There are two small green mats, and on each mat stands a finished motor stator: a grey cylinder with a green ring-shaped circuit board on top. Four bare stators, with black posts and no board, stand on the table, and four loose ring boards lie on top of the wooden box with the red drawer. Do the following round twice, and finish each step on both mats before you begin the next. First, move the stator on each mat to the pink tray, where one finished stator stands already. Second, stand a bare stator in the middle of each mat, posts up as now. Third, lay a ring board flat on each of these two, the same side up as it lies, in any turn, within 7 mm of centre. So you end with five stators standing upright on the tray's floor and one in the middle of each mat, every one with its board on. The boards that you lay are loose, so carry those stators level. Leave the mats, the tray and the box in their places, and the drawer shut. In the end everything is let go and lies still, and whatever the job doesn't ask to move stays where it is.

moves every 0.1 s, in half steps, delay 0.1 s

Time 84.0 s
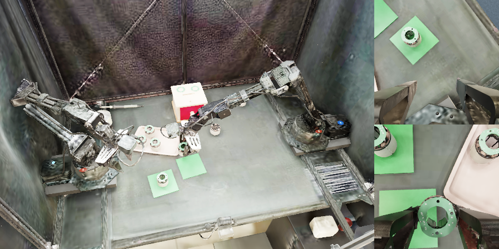C549 R496746432463592488529499404045 L447719395534593486543498590052

R445496563
R445494563498496502490
R445496563
R445494563498496502490
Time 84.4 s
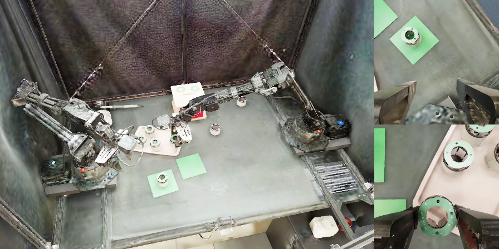C549 R487747444464592487532499405045 L447719395534593486543498590052

R445496563
R450496558
R462496541
R469498530
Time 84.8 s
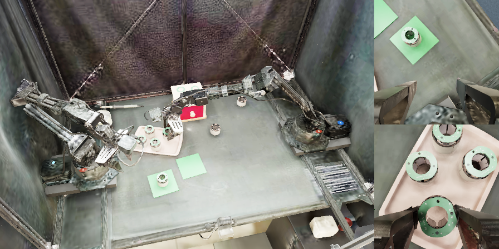C549 R479749455465593486533498405045 L447719395534593486543498590052

R472502522
R475504521
R480496516
R486500509
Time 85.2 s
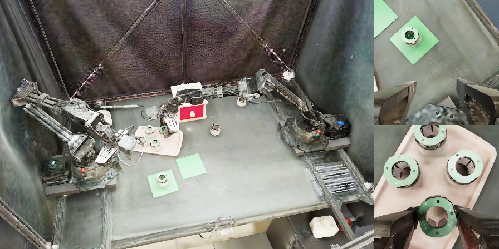C549 R475752459465593486533498405045 L447719395534593486543498590052

R491502502
R493502503
R491494502
R492490500
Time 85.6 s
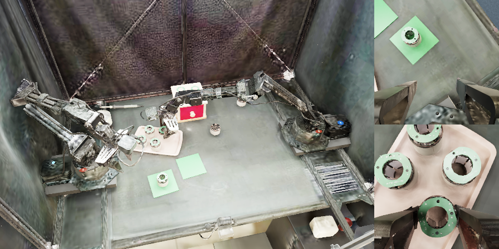C549 R474754460465593486533498406045 L447719395534593486543498590052

R494490501
R494486501
R493486503
R493484503
R493492503
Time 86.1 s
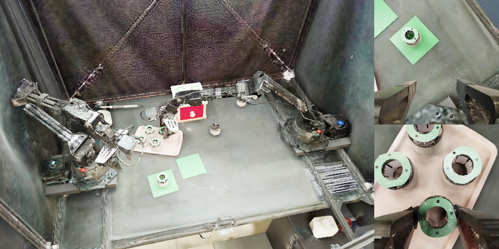C549 R474754460465593486533498406045 L447719395534593486543498590052

R496500501
R497504503
R498510498
R502510498
